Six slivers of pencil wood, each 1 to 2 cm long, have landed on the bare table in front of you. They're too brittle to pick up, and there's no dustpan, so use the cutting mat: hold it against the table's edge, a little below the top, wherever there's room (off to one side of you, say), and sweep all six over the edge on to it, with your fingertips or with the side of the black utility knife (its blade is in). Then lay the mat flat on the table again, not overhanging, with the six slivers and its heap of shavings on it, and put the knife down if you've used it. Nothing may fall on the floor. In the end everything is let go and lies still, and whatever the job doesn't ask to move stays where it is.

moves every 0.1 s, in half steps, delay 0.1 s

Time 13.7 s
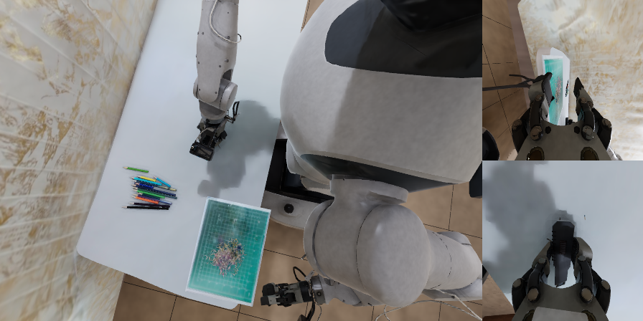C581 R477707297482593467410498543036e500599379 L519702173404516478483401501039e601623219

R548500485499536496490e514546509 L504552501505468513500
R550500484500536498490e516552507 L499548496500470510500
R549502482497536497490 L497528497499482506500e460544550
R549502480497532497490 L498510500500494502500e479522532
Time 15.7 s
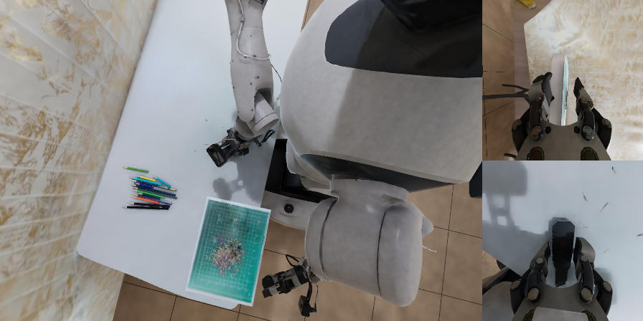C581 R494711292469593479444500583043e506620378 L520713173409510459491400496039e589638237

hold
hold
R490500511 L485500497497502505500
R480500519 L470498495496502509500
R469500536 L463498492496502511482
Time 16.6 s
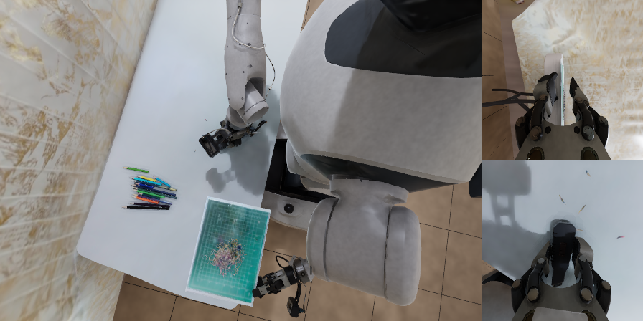C581 R487711301470593478443501582039e507616385 L511712173408501461499400499021e582643236

R463502554 L480500503
R461502554 L488500501499500502478
R463500554 L498500499500500500478
R464500556 L503502497500498500490
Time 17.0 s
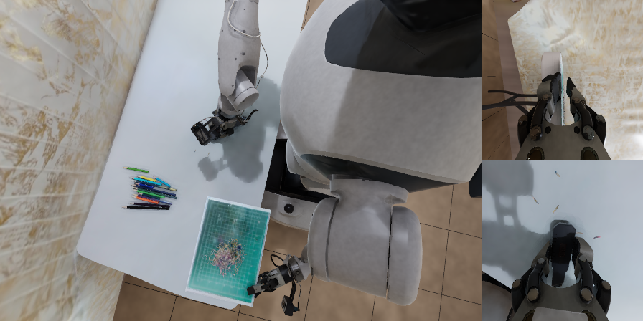C581 R481712310470593478443501582039e509612391 L507712174408499461501400500006e580645237

R464502556e519490530
R465502551e519494528 L515488494500498500500
R468500547 L529476491500496498500e515488529
R484500526502502500461 L547478489e519486528
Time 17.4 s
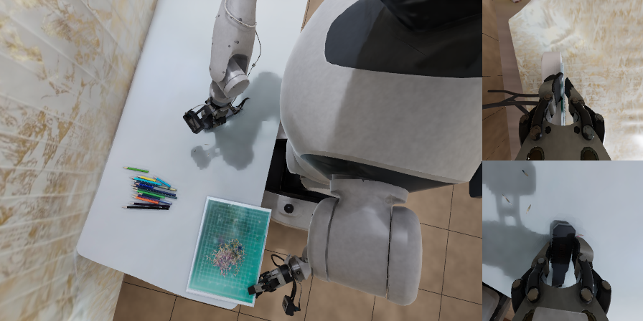C581 R475712319470593479443501582039e512609396 L509711174408500461501400500002e580644238

R492500510502502500461 L555484487497498497498
R499484496500506500464 L558488486499498494498
R497468495500508500464 L559488488499498494498
R491474479500520500464 L559490488499500494498
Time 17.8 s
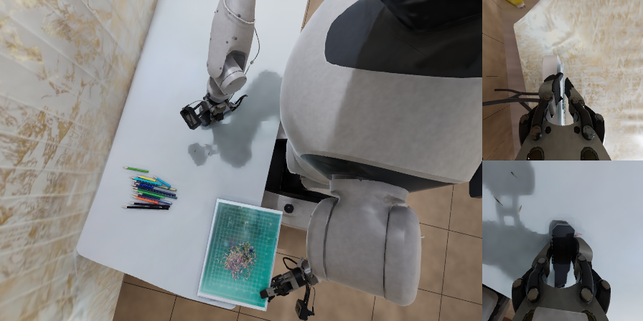C581 R473710321469593481446500584037e513609397 L519708172408502460498400500002e585641241

R483490473500534502490 L558490486499500494498
R488498460498534500490 L558492486e511492502
R490502459498534499490 L559492488497500495498e507494503
R488500460498536499490 L560492486497496495498
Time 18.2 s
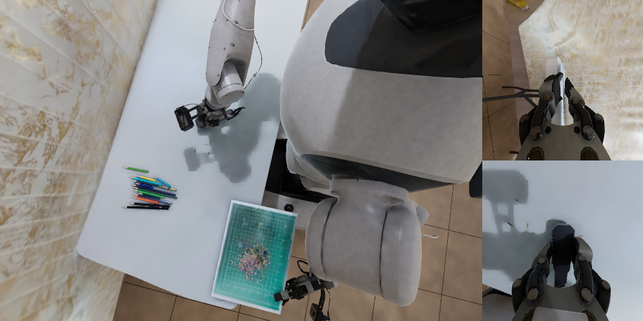C581 R470707317465593489467498594037e510612392 L530706170408505461494400501002e588639240

R490502459498536499490 L559492488499498494498
R482500465503532503490e427426406 L561492488
R475500471505534505490e443444407 L558490486499500494498
R477510483505524505490e462468427 L558492486499498494498
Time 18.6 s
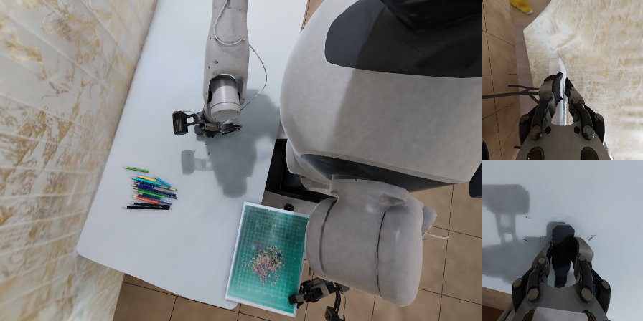C581 R470709310465594496491501600037e503608381 L542705169408507461491400502002e591637239

R485518489503510503490e480486451 L559490488499498494498e508492490
R493516497502500501514 L555502487
R496508499 L548508487497498497498
R498502499 L529508491
